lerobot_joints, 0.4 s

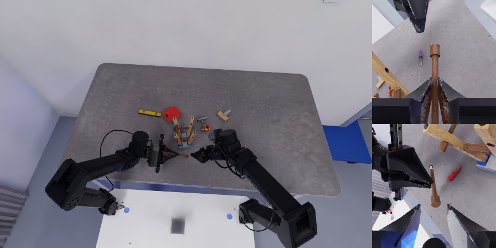R joints 28 66 44 -23 -40 18, 216 -64 162, 16 82 -55, 50 -55 -67, 30. L joints -29 82 30 21 47 60, 228 21 120, 12 -93 -34, -84 9 -54, 7. Camera -108 -41 973, 50 3 -86, 5 -100 0
{"right_j1.pos": 27.8, "right_j2.pos": 66.2, "right_j3.pos": 43.7, "right_j4.pos": -23.3, "right_j5.pos": -40.0, "right_j6.pos": 18.4, "right_grip.pos": 34, "left_j1.pos": -29.3, "left_j2.pos": 82.0, "left_j3.pos": 29.9, "left_j4.pos": 21.2, "left_j5.pos": 47.4, "left_j6.pos": 59.6, "left_grip.pos": 8}

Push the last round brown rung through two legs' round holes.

{"right_j1.pos": 27.8, "right_j2.pos": 66.2, "right_j3.pos": 43.7, "right_j4.pos": -23.3, "right_j5.pos": -40.0, "right_j6.pos": 18.4, "right_grip.pos": 32, "left_j1.pos": -29.1, "left_j2.pos": 84.3, "left_j3.pos": 31.4, "left_j4.pos": 26.7, "left_j5.pos": 49.4, "left_j6.pos": 65.4, "left_grip.pos": 0}
